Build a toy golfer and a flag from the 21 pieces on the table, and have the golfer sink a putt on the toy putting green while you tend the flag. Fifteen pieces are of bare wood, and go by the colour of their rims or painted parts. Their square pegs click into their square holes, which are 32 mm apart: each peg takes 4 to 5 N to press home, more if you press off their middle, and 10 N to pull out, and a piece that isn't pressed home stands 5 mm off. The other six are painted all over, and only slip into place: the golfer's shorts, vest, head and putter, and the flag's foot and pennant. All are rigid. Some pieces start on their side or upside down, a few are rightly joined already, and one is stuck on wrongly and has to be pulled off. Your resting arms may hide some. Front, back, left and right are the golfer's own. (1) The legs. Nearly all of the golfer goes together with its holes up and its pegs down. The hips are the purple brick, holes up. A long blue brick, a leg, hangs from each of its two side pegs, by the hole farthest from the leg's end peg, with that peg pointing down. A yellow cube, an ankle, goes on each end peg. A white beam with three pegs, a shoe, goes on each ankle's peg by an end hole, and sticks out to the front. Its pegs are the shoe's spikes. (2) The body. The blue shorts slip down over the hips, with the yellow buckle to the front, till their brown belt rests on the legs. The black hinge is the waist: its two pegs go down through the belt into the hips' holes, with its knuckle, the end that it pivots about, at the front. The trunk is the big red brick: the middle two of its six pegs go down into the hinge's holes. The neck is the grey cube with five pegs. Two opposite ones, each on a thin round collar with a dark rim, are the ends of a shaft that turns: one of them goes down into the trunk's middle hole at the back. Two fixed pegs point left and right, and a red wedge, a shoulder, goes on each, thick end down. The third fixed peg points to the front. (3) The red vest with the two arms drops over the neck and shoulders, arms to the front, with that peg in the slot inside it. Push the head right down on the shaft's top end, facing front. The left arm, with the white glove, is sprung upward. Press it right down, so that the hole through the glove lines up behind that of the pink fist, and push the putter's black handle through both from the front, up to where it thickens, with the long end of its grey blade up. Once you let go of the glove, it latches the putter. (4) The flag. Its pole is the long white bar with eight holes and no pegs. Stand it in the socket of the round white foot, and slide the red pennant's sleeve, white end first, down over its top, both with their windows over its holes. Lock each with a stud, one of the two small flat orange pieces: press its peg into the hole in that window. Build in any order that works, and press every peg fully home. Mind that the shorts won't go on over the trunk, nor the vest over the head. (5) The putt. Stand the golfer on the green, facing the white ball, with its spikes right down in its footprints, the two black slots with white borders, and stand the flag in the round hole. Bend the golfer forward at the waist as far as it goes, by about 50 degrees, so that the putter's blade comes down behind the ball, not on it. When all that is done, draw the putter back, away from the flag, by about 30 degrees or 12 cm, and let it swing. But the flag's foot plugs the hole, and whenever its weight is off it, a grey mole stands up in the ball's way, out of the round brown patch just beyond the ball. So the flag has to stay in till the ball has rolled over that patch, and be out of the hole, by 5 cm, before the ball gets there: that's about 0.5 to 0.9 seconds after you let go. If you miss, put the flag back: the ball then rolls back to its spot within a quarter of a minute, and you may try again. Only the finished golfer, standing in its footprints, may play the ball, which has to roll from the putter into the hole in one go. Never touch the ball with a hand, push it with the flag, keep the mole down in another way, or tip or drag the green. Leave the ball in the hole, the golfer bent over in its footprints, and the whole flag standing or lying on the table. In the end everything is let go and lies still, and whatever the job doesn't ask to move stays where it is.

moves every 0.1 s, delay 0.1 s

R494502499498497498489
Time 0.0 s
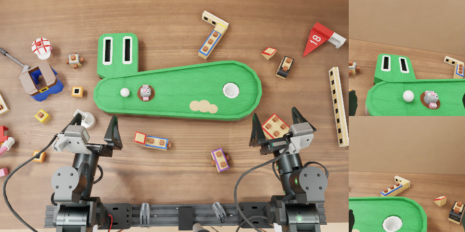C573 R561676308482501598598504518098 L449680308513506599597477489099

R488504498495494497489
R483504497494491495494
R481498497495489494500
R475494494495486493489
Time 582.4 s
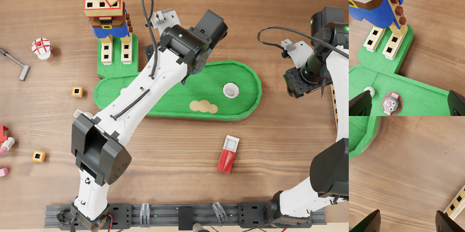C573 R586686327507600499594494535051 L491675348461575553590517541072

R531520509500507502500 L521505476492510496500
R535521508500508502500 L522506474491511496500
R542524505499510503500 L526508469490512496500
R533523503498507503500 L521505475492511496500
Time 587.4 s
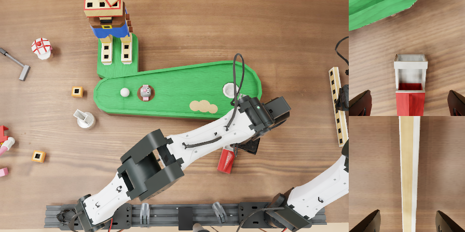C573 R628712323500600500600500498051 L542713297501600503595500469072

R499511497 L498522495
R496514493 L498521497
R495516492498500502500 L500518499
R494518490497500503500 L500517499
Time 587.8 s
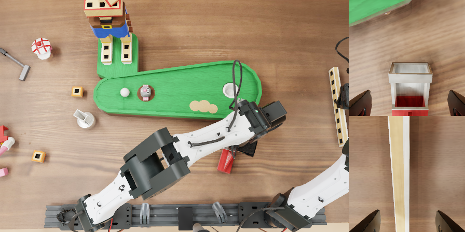C573 R629714325503600502600498498051 L541720296500600501595500469072

R493516489496500503500 L498513499
R493517490497499503500 L498507499
R493517491497499503500 L499501500501500500500
R492517490497499503500 L500500501
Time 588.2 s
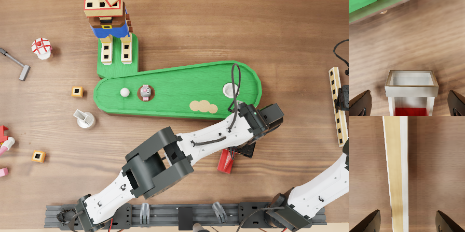C573 R629717325502600502600498498051 L541724296500600501595501469072

R492517490497500503500 L500499501
R493517490497500503500 L500497502
R493517490496500503500 L500496503
R493515490496500503500 L500496502
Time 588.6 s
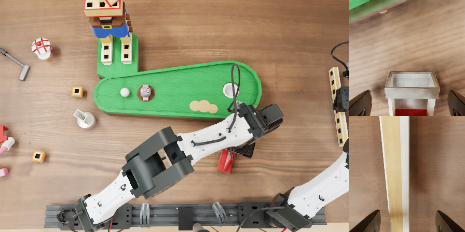C573 R629720325502600502600498498051 L541724296499600501595501469072

R493512490497500503500 L501496502
R493509490497500502500 L501496503
R493508490497500502500 L500496503
R493507490497500502500 L501496503
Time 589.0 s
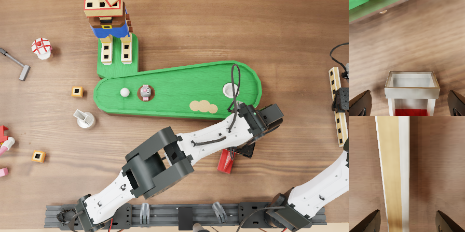C573 R629721324501600502600499498051 L541724296499600501595501469072

R493507490497500502500 L501496502
R493507490497500502500 L500496503
R493507491497500502500 L501496503
R493506491497499502500 L501496503
R493506491497500502500 L501496503
R494506491497500502500 L501496503
R493506491497500502500 L501496503
R494506491497500502500 L501496503
R494506491497500502500 L501496503
R494506491497500502500 L501496503
R493506491497500502500 L501496503
R493506491497500502500 L501496503
R494505492 L501496503
R495505493 L501496503
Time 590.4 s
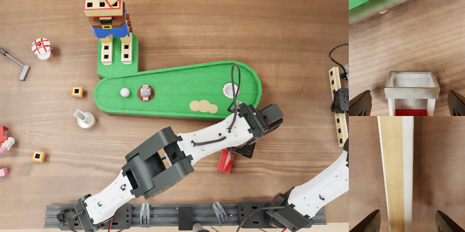C573 R629722324501600501600499498051 L541724296499600501595501469072

R495505493 L501496503
R496503494 L501496503
R497503495 L501496502
R497503495 L502496502
R497503495 L501496502
R497503495 L502496502
R497502495 L502496503
R496503494 L502496503
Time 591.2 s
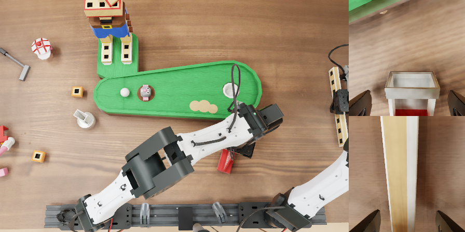C573 R628722323500600500600500498051 L541724296499600501595501469072

R495502493498499501500 L502496503
R497500496 L502496503
R500498500500500500500 L502496502
R500498501 L502496502
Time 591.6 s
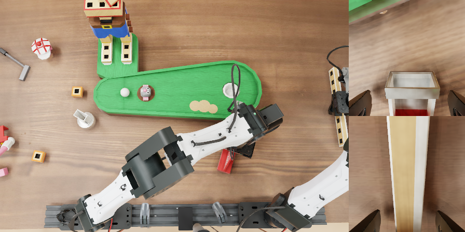C573 R627723322499600499600501498050 L541724296499600501595501469072

R500498500 L502496502
R500498500 L502496503
R500498500 L502496503
R500498500 L502497502
R500498500 L502496502
R500498500 L501497502
R500498500 L501497502
R500498500 L501497502
R500498500 L501496502
R501498501 L501497502
R501498501 L502497501
R501498501 L502497501
R501498501 L502497501
R501498501 L501496502
R501498501 L501497502
R501498501 L502497502
R501498501 L502497501
R501498501 L502497501
R501498501 L502496501
R501498501 L502497502
R501498501 L502497502
R501498501 L501497501
R501498501 L501497501
R501498501 L501497501
R501498501501500499460 L501497501501500499460
R501498501501500499460 L501497501501500499460
R500498500500500499477 L500497501501500500475
R500498500500500500491 L500497501501500499488
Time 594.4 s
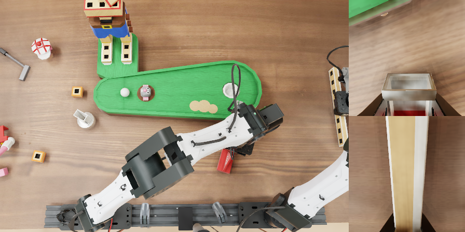C573 R627723322499600499600501498016 L541724296499600502595501469038

R500498500500500500492 L501497501501500499488
R501498501501499499492 L500497500501500499488
R501498501 L502482503502500498490
L505468504503501497490
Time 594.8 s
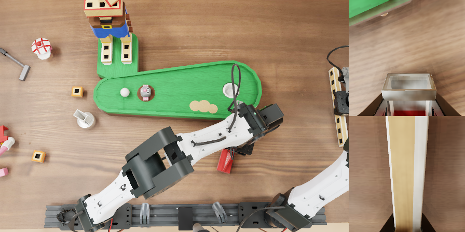C573 R627723322499600499600501498016 L541724296499600502595501469038

L508456507505501494490
L501454509506504497490
L489454508506507501490
R500484503502499499490 L482459509506510504490
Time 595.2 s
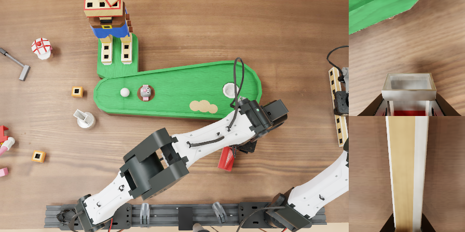C573 R627723322499600499600501498016 L540714297497600504594504466038

R500469505503499498490 L478465509506513506490
R502460509505499497490 L479469510506513506490
R498464510506497498490 L480473510505512505490
R490474507504495500490 L481474510505511505490
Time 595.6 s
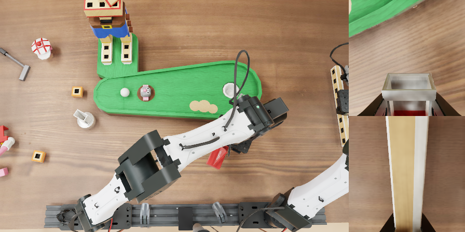C573 R627717322500600500600500498016 L533709298488599507589513455038

R481483501501494504490 L481474509505511505490
R477488500501493505490 L481474508505511505490
R472488502502491506490 L480475508504511505490
R468488500502490507490 L478476507504511506490
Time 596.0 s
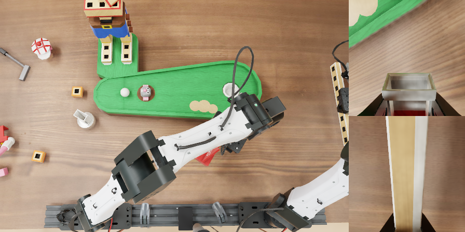C573 R624712321497600501600503503016 L527705299481598510581522446038

R464490497501489509490 L476478506504511507490
R463492496501489509490 L475479505503511507490
R458491495502487511490 L471478505503513509490
R453490494503486512490 L468477505504514510490
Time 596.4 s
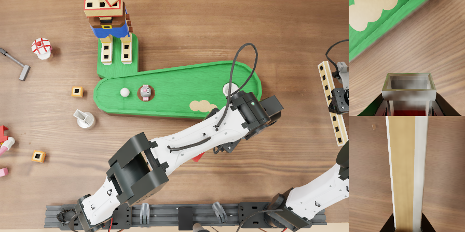C573 R615709320489599501599511512016 L522700300475596515572529437038

R452489495503486512490 L469477506504514510490
R451489495503485513490 L469475506504515511490
R450489495503485513490 L469475507504515511490
R452490495503485513490 L469477507504515511490
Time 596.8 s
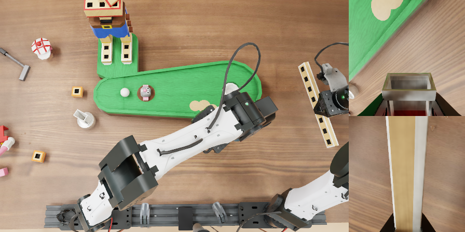C573 R602706318478598500594521526016 L514694301468592522559537428038

R451489494503485513490 L468476507504515511490
R450489493503485514490 L467475507504515512490
R451489493502485514490 L468476507504515512490
R451488493502485514490 L468476507504515512490
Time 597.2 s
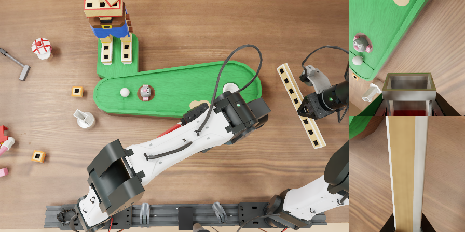C573 R587702315466594497585532542016 L505686303461587531541546421038

R450488493503485514490 L467476507504515512490
R451488493503486514490 L468477506504515512490
R451488492502486515490 L468476507504515512490
R450488491502486515490 L468476507504515513490
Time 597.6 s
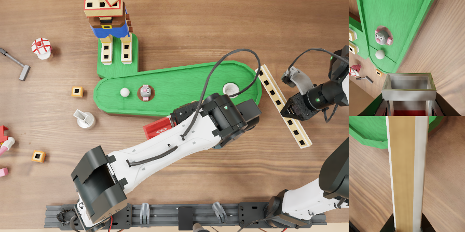C573 R575699314457590494575539553016 L499681305459582539525552418038

R451490491502486514490 L469477507504515512490
R450490491502486515490 L468477507504515513490
R450491490501486515490 L468476507505516513490
R452493490500487515490 L470478507505515513490
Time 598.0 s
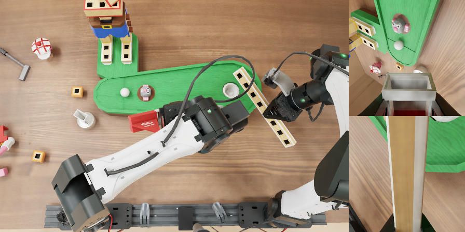C573 R561697313448585489561546565016 L491674306456576548507556417038

R451496490500487515490 L470478507504515513490
R450500490499486516490 L469478507504515514490
R453503491498487515490 L470479506504514513490
R452503492499487515490 L470478505504515514490
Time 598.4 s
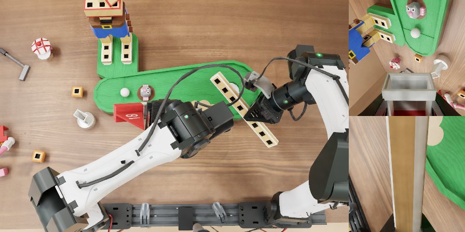C573 R545695310440577481542552575016 L482667308457569559486559421038

R451503492499487515490 L470479505503515515490
R453502491498487515490 L471481504503514515490
R457500492498488514490 L474484504502512514490
R461500495499490513490 L476487503502511513490
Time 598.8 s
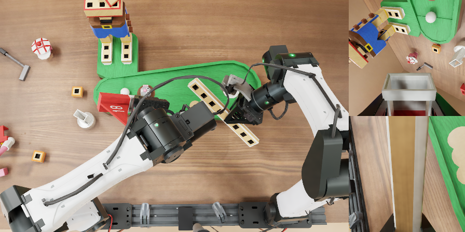C573 R534695308435571474526554580016 L476661310460563567471560426038

R461498498500490513490 L478489502501510512490
R461496499500490513490 L478489501501509512490
R457496498500489514490 L477488501501509513490
R452496497501487515490 L476488502501510513490
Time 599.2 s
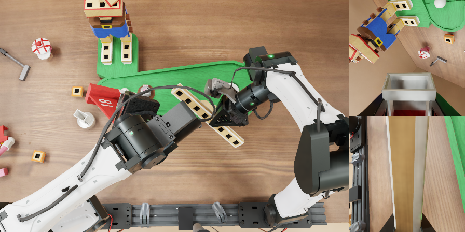C573 R522695306431564466510555583016 L470656311463557573458560432038

R453496496500487514490 L477489501501510513490
R452497495500487515490 L478490500500510513490
R451497495500487515490 L479492500499511514490
R453497494500487515490 L481495500498510513490
